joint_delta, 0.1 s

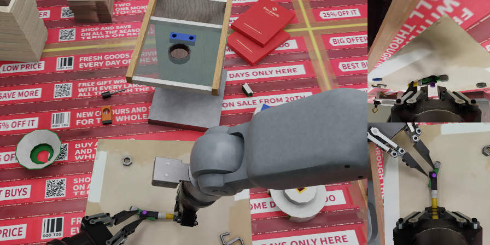R joints 61 74 -111 109 103 -30 -7, 389 11 11, 5 24 -97, 98 -21 0, 11. L joints -14 -12 83 -123 118 2 -4, 393 90 30, 49 -72 -49, 82 57 -2, 20. Camera 126 24 840, 51 -6 -86, -11 -99 0

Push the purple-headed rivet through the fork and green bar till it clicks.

R500500500500500500500489 L493538499484508500477501
